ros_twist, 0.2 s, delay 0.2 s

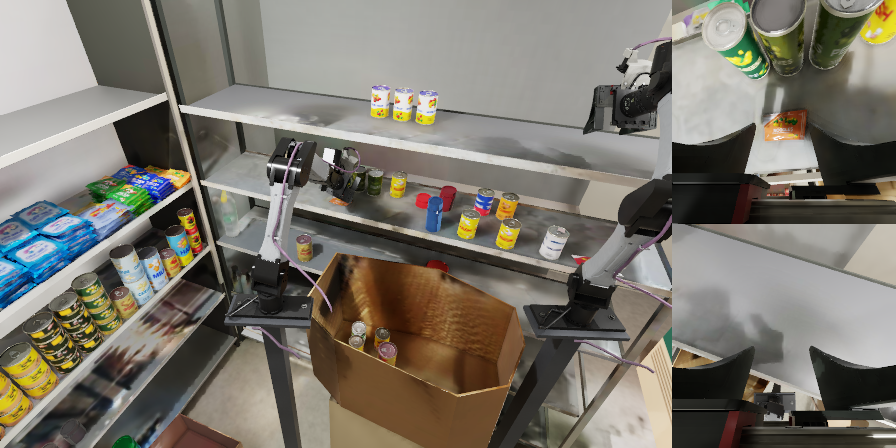R 275 -447 416, 84 -1 -55, -1 -100 0, 87. L 537 235 38, 74 -32 -59, -49 -85 -16, 86. Camera -650 189 779, 80 4 -60, 5 -100 0

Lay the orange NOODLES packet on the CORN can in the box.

right_twist: {linear: {x: 0.000, y: 0.000, z: 0.000}, angular: {x: 0.00, y: 0.00, z: 0.00}}
right_gripper: {position: 0.087}
left_twist: {linear: {x: -0.006, y: 0.008, z: -0.027}, angular: {x: -0.01, y: 0.00, z: -0.01}}
left_gripper: {position: 0.086}
